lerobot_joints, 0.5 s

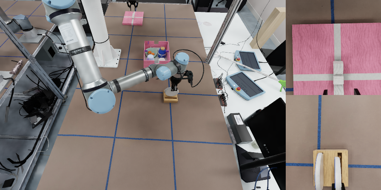R joints 63 -70 91 -83 130 36, 592 -471 144, 0 5 -100, 2 -100 -5, 12. L joints -48 -48 -106 -152 -122 38, 196 754 115, -1 -1 -100, -100 1 1, 49. Camera 401 -1120 1004, -2 56 -83, 100 4 0
{"right_j1.pos": 63.3, "right_j2.pos": -70.2, "right_j3.pos": 90.6, "right_j4.pos": -83.2, "right_j5.pos": 130.4, "right_j6.pos": 36.4, "right_grip.pos": 14, "left_j1.pos": -48.4, "left_j2.pos": -47.6, "left_j3.pos": -105.8, "left_j4.pos": -152.1, "left_j5.pos": -121.8, "left_j6.pos": 38.1, "left_grip.pos": 56}

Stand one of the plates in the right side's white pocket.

{"right_j1.pos": 55.7, "right_j2.pos": -60.7, "right_j3.pos": 106.2, "right_j4.pos": -104.6, "right_j5.pos": 125.4, "right_j6.pos": 43.8, "right_grip.pos": 0, "left_j1.pos": -48.4, "left_j2.pos": -47.6, "left_j3.pos": -105.8, "left_j4.pos": -152.1, "left_j5.pos": -121.8, "left_j6.pos": 38.1, "left_grip.pos": 56}
